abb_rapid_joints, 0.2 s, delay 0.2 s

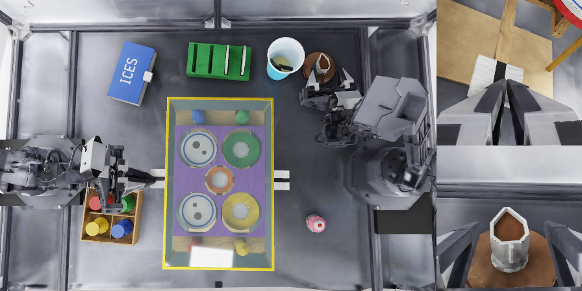R joints -29 37 63 58 -92 8, 292 -299 50, 99 8 -10, 8 -100 0, 55. L joints -5 -32 72 -1 -14 -23, -21 158 157, -6 -89 -45, -92 -13 37, 0. Camera -2 -7 865, 9 1 -100, 0 -100 -1
T_ROB_R: MoveAbsJ [-28.8,37.1,63.3,57.8,-91.5,8.1], vmax, fine, tool0;
T_ROB_R: g_MoveTo 55.1;
T_ROB_L: MoveAbsJ [-5.1,-31.7,72.4,-0.7,-13.9,-23.4], vmax, fine, tool0;
T_ROB_L: g_MoveTo 0.0;

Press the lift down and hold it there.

T_ROB_R: MoveAbsJ [-14.1,19.9,72.0,66.3,-84.1,2.5], vmax, fine, tool0;
T_ROB_R: g_MoveTo 50.0;
T_ROB_L: MoveAbsJ [-5.2,-40.7,68.0,-4.4,-3.5,-19.7], vmax, fine, tool0;
